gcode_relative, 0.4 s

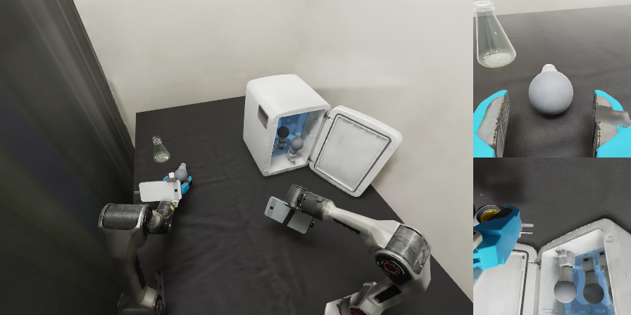R 369 -214 80, 47 -28 -84, 53 85 1, 40. L 500 302 54, 96 -1 -28, -1 -100 0, 85. Camera -130 76 869, 68 -3 -73, -2 -100 3

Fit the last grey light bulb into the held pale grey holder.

T1 G91 G1 X0.7 Y-12.3 Z10.3 A12.8 B-9.2 C-9.2 S0.0
T2 G91 G1 X31.1 Y-0.4 Z-15.1 A-0.2 B-0.5 C-0.1 S86.0
